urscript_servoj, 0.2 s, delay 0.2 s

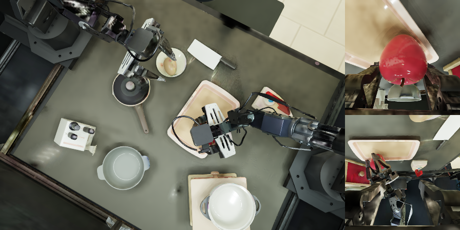R joints 3 -17 53 -10 -1 14, -24 -80 163, -5 82 -57, -100 0 9, 54. L joints -2 10 41 65 31 -104, 87 88 29, 43 -38 -82, 66 75 0, 54. Camera 152 34 773, -12 -7 -99, -48 88 0
servoj([0.0477, -0.2916, 0.9253, -0.1668, -0.0207, 0.2510]) # right
rq_move(0) # right
servoj([-0.0383, 0.1808, 0.7232, 1.1345, 0.5360, -1.8125]) # left
rq_move(0) # left

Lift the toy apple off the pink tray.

servoj([0.0392, -0.2951, 0.9367, -0.1397, -0.0387, 0.2886]) # right
servoj([-0.0384, 0.1825, 0.7244, 1.1331, 0.5376, -1.8084]) # left
rq_move(193) # left
